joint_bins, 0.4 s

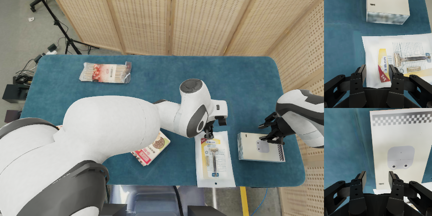R joints -21 13 -11 -135 23 137 2, 416 -469 92, -1 27 -96, -99 12 4, 42. L joints -13 35 -33 -113 -15 150 21, 420 -240 88, -20 -40 -90, -98 9 17, 42. Camera 223 -28 847, 37 1 -93, 2 -100 0

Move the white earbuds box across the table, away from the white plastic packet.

116 133 121 136 126 123 110 126 116 134 128 138 127 128 117 127
